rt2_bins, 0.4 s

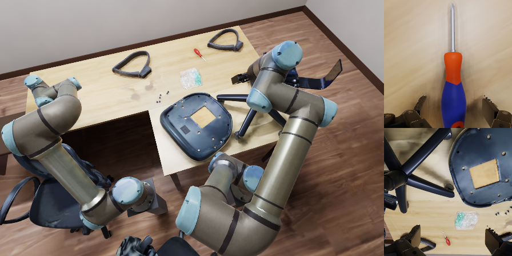R 379 -261 440, 50 9 -86, -20 98 -1, 87. L 557 773 31, -1 0 -100, -32 -95 0, 76. Camera -165 -5 1083, 46 -2 -89, -8 -100 -2

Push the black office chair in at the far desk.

0 128 128 128 128 128 128 0 127 128 134 127 128 128 34
